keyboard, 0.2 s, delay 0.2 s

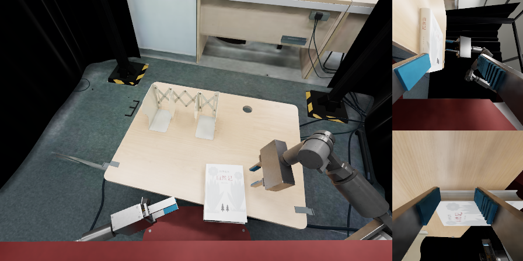R 218 684 244, -32 95 2, -7 0 -100, 52. L -77 627 132, 93 0 38, 1 -100 0, 73. Base. Head 0 56. Camera 748, 0 83 55, 100 0 0

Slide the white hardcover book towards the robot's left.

R> a3 f8 s1 z9 L> d1 f5 s1
